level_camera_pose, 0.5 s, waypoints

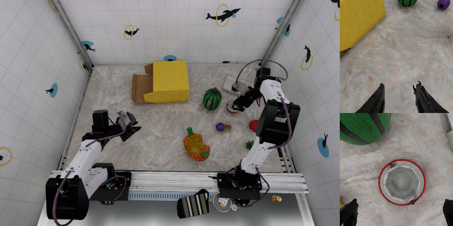R 342 849 551, -27 93 25, 70 1 72, 91. L -186 815 402, 74 50 45, 52 -1 -85, 32. Camera 946, -3 87 50, 100 3 0
R586712388473593525570501572091 L453704351574550545552499415032

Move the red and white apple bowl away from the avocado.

R587719390477594525571499570092
